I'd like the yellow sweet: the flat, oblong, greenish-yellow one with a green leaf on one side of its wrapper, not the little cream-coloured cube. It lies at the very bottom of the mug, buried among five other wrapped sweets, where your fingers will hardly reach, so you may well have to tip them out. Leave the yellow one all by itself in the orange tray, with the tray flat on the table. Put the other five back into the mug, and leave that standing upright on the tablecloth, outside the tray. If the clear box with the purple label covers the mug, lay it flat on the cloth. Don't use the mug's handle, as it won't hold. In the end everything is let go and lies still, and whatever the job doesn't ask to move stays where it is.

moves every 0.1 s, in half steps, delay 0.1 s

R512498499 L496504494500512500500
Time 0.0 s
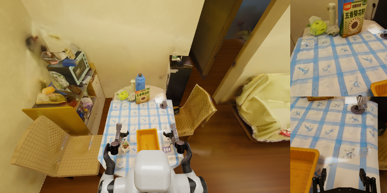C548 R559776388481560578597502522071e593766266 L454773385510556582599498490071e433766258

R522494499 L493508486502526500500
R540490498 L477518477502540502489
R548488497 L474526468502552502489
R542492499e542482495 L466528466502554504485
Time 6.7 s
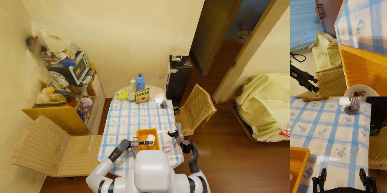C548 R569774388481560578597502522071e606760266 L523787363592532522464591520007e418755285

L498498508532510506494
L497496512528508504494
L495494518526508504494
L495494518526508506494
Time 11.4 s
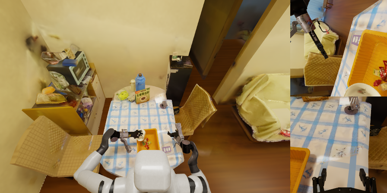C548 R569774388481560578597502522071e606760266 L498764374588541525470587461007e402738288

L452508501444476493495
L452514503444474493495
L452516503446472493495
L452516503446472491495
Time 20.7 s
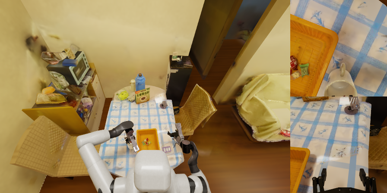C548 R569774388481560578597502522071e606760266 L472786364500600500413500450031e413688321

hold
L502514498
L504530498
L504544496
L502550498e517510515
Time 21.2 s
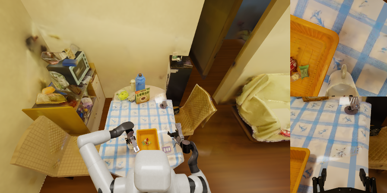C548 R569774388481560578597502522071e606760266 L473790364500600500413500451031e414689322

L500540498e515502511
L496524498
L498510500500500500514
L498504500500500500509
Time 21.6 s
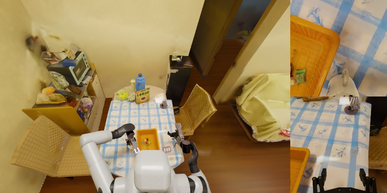C548 R569774388481560578597502522071e606760266 L473796363500600500413500451032e416691324

L500502500500500500506
hold
hold
hold
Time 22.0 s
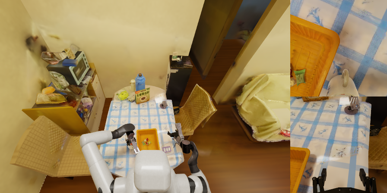C548 R569774388481560578597502522071e606760266 L473796363500600500413500451040e416691324

L500470500
L500440500
L508426506502494498500
L515430509502486498500
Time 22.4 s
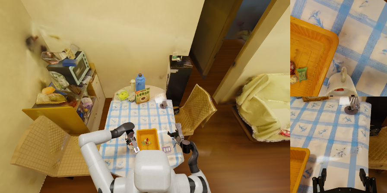C548 R569774388481560578597502522071e606760266 L473789363500600499413499450040e415688323

L523464509500466496505e512472503
L527494510500448494505e517488509
L525508510500444498500
L531510510500444496500
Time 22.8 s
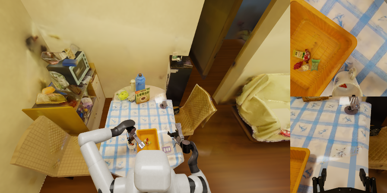C548 R569774388481560578597502522071e606760266 L479784365503600500435502424044e417685324

L538508508498444494508
L536506508498442494508
L536510508498442494506
L536516506498444494500
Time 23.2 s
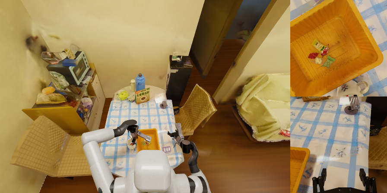C548 R569774388481560578597502522071e606760266 L486786367507600502474503404051e419691326

L538524506498444494500
L538530506498444494500
L538532504496442494506
L538532504496442492506
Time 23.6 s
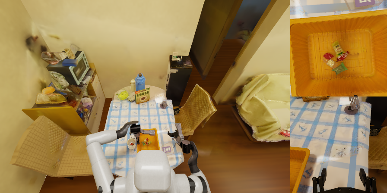C548 R569774388481560578597502522071e606760266 L492790369509599505511504401053e421700328

L538532502496446492500
L532530506498448496500
L522524507500458498500
L516522505500468500500
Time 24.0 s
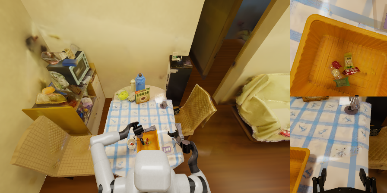C548 R569774388481560578597502522071e606760266 L499796370512599507546501411057e425708329

L508512500498486500500e510500505
L504502498e504486504
L498496504
hold
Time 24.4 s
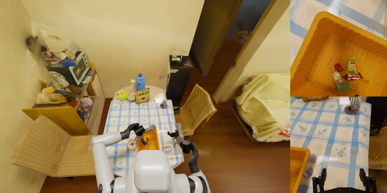C548 R569774388481560578597502522071e606760266 L500798370511599508555500417057e427710330

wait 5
L504516498
L506530498
L506550496
L508562498e525500512
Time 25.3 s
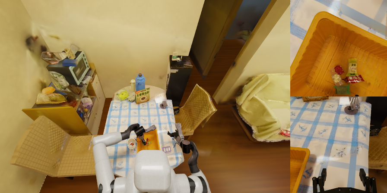C548 R569774388481560578597502522071e606760266 L501803371512599509555501417057e428711330

L506552496e525486514
L498534502
L498518504
L500512502
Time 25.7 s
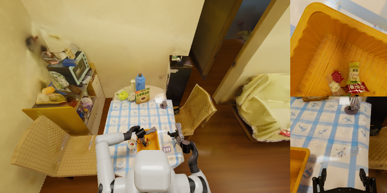C548 R569774388481560578597502522071e606760266 L502810371511599508555500417057e432710332

L500506500500500500460e508482506
L500504498500500500460e506480506
L496500502500500500460
L498500500500500500465
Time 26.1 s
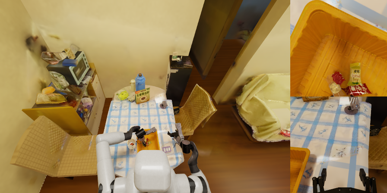C548 R569774388481560578597502522071e606760266 L502811371512599508555500417036e433709333

L498500500500500500465
L498500500500500500465
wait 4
L498472498
L496446496
L486410499
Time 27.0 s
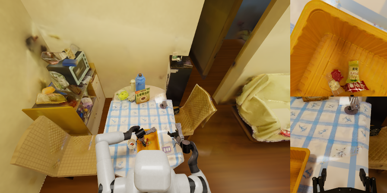C548 R569774388481560578597502522071e606760266 L501808370512599507556499417036e431706332

L476386495e465416488
L442400494e446412473
L408424494
L390460489
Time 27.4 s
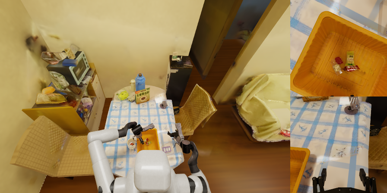C548 R569774388481560578597502522071e606760266 L490788368512599507555499417036e421692327

L393482487
L419498487e456468459
L446502491e480466475
L474500498
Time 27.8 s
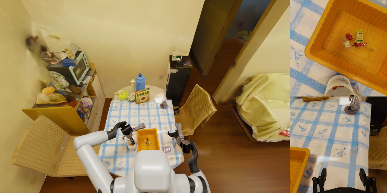C548 R569774388481560578597502522071e606760266 L474786365512599507555499417036e410687318

L490500499
hold
hold
hold
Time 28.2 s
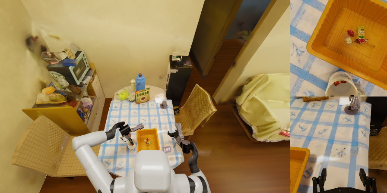C548 R569774388481560578597502522071e606760266 L473786365512599508555500417036e409686318

hold
L500514502
L500530502
L500544498
L500548498e517508517
L500538498e517502515
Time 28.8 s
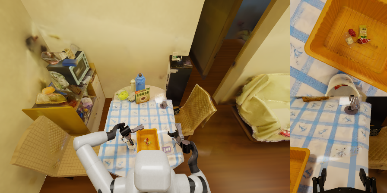C548 R569774388481560578597502522071e606760266 L473793366513599508555500417036e410687319

L496524500
L498510502500500502514
L498504500500500502508
L500502500500500500506
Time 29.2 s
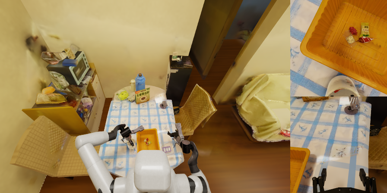C548 R569774388481560578597502522071e606760266 L473796366512599508555500417044e412688320

hold
hold
hold
L500468498
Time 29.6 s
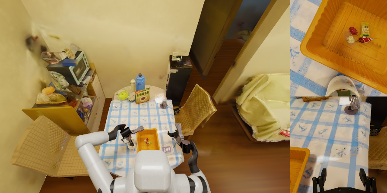C548 R569774388481560578597502522071e606760266 L473796366512599508555500417044e412687320

L500436500
L517426511502512502500
L533436516502524504500
L561482526502544506508
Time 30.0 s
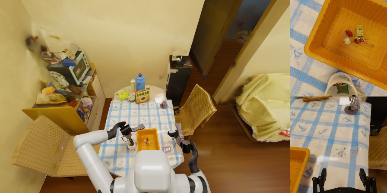C548 R569774388481560578597502522071e606760266 L476784366511599506548500412044e416682322

L578522535501558510508e604484563
L586544531497562512511e622502566
L586548531497562512507
L584548531499560512511
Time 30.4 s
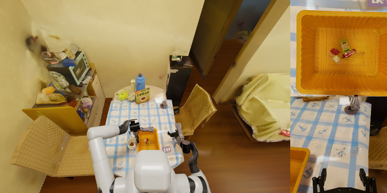C548 R569774388481560578597502522071e606760266 L493790373506600502506502400056e435681331

L582548529499560512508
L561536522500544508505e569550520
L539524514500526506500e531550512
L522512503498508500500
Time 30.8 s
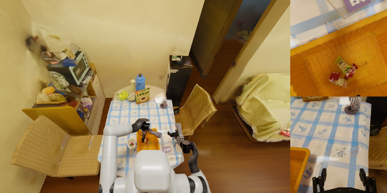C548 R569774388481560578597502522071e606760266 L504797378500600501474501403064e452686336

L512504499
hold
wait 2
L500516500
L498530502
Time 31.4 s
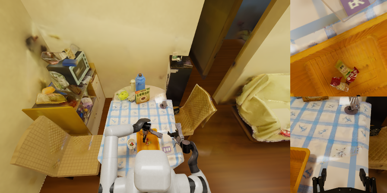C548 R569774388481560578597502522071e606760266 L506798378500600501472501404064e453690337

L496550500
L496562498e496562502
L496552496e492560502
L502536492
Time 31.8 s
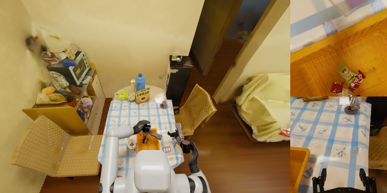C548 R569774388481560578597502522071e606760266 L505809378500600501472501404064e453698338

L502520498
L500512498
L500506500500502500460
L500502500500502500460
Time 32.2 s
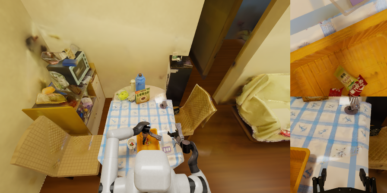C548 R569774388481560578597502522071e606760266 L505812378500600500472500404058e453702337

L500500500500500500460
L500500498500500500468
L500500498500500500468
L500500498500500500468
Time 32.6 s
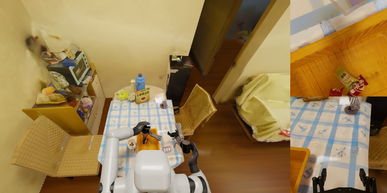C548 R569774388481560578597502522071e606760266 L505812378500600500472501404034e452701337

L500470500
L500440500
L486400499e454448493
L470376492e435434486
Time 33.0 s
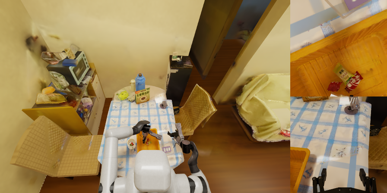C548 R569774388481560578597502522071e606760266 L504801377499600500472500404034e447695336

L429404478
L394442465
L374470456
L378478456
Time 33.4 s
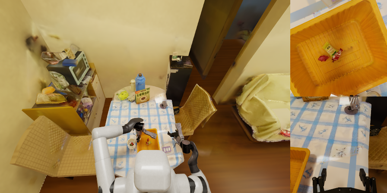C548 R569774388481560578597502522071e606760266 L489788371500600500472500404034e432686331

L410488468
L441496480
L475498490e475506484
L490498497e488510493
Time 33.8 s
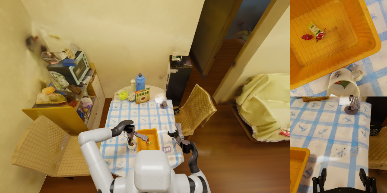C548 R569774388481560578597502522071e606760266 L472786366500600500472500404034e417682323

hold
hold
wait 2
L500516498
L500530498
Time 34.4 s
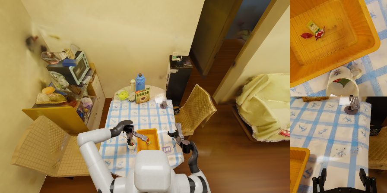C548 R569774388481560578597502522071e606760266 L472787365501600501472501404034e416684323

L500542498
L500548500
L498536498
L498522498
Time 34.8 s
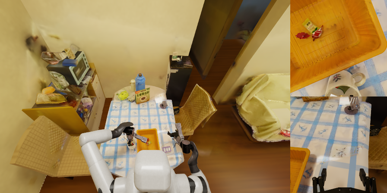C548 R569774388481560578597502522071e606760266 L472795365500600500472500404034e417687324

L500510502500500500514
L500504502500500500508
L500500502500502500506
hold
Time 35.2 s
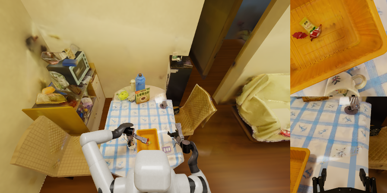C548 R569774388481560578597502522071e606760266 L472796365501600500472500404042e417688324

hold
hold
L500470502
L500440502
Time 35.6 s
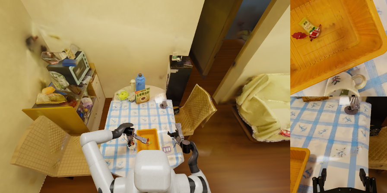C548 R569774388481560578597502522071e606760266 L471795365500600499471500404042e417687324

L522432505500486500500
L542442509502472500500
L575486511502456500509e534532528
L595524512502442500509
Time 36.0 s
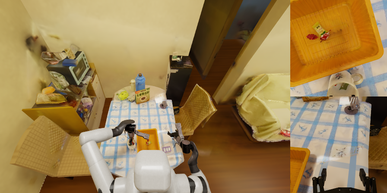C548 R569774388481560578597502522071e606760266 L479784367499600501492501400044e421687326

L608546503498438498513
L610546503498436498509
L608544501496438496514
L603542514500428502510e618494537
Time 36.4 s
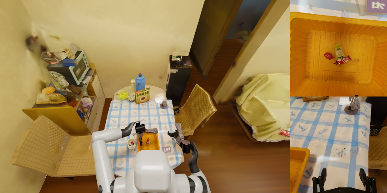C548 R569774388481560578597502522071e606760266 L498792367503600499530498404060e433698333

L589536515502434506506e612494529
L577532513502440508500e605490522
L550522509502458508500e577490515
L524510507502476506500e546492507
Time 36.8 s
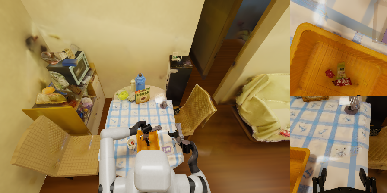C548 R569774388481560578597502522071e606760266 L510797368502600499554498416065e444697336

L504502506
L498500506
hold
hold
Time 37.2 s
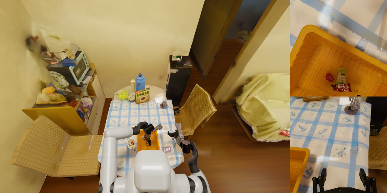C548 R569774388481560578597502522071e606760266 L511797369500600500559500420065e449697337

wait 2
L500514498
L498530496
L498552494
L500564494e524524501
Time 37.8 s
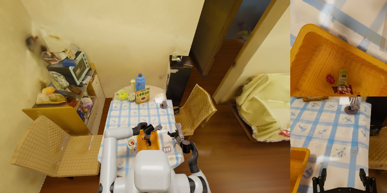C548 R569774388481560578597502522071e606760266 L511803369500600501559500420065e450699337

L500554492e526514502
L496536498
L498520500
L500512498
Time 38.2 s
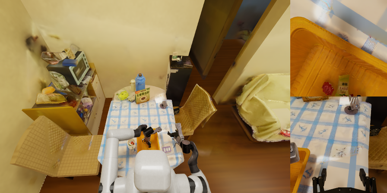C548 R569774388481560578597502522071e606760266 L511811368500600500560500420065e452702337

L502506498500500500460
L502504500500500500460
L500502500500500500460
L500500498500500500460
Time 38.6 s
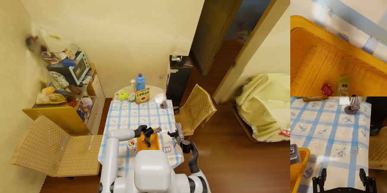C548 R569774388481560578597502522071e606760266 L511811369500600500560500420045e453702337

L500500498500500500460
L500500498500500500460
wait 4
L500470500
L500438500
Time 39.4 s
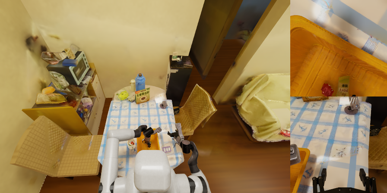C548 R569774388481560578597502522071e606760266 L511811368500600500560500420045e452701337

L480398505
L458376503
L410408502
L374450498e398440462
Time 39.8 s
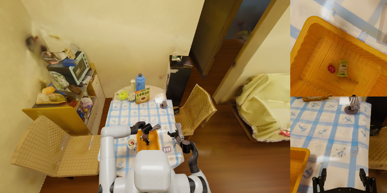C548 R569774388481560578597502522071e606760266 L505792367501600500559499420045e443689335

L356474489e397454454
L360476491
L398488492
L432498494
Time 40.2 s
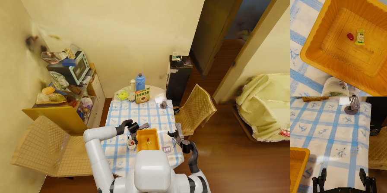C548 R569774388481560578597502522071e606760266 L476786365500600500560500420045e423681326

L470500496e493480490
L490498499e506480498
L498496502
hold
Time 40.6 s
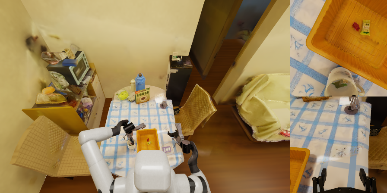C548 R569774388481560578597502522071e606760266 L472786365501600500560500420045e419679324

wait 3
L500514502
L500530502
L500544500
L498548500e515520515
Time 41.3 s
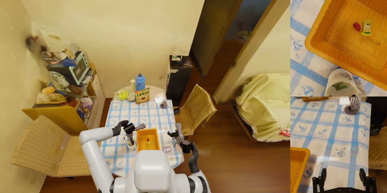C548 R569774388481560578597502522071e606760266 L473791365501600500560500420044e420681325

L498536498e513514511
L498522498
L500512502500500502514
L498506502500500502507
